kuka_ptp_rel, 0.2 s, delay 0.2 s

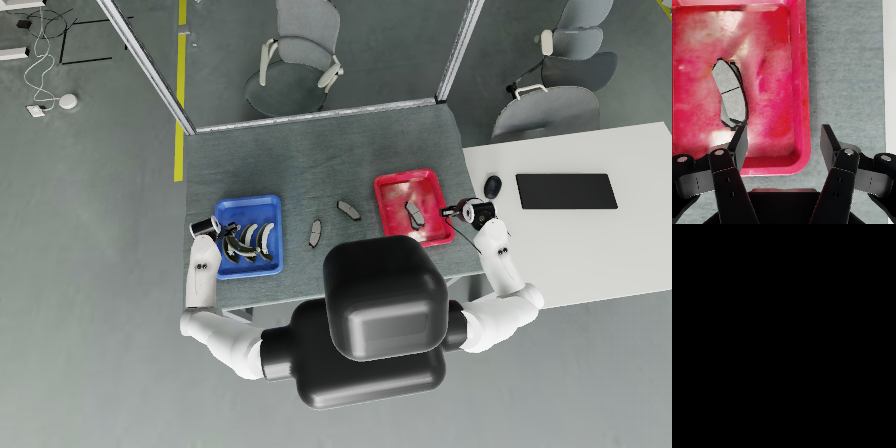R joints -8 -38 7 -106 47 15 80, 393 -376 180, 42 1 -91, 3 -100 0, 62. L joints -24 32 -14 -79 -50 20 -83, 410 416 121, 22 6 -97, -28 96 -1, 55. Camera -34 47 1260, 36 -2 -93, -11 -99 -2

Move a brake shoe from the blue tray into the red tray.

R: GRIP(62.3)
L: PTP_REL {A1 -1.80, A2 -0.30, A3 -2.20, A4 2.92, A5 0.64, A6 1.18, A7 0.86}
L: GRIP(54.1)
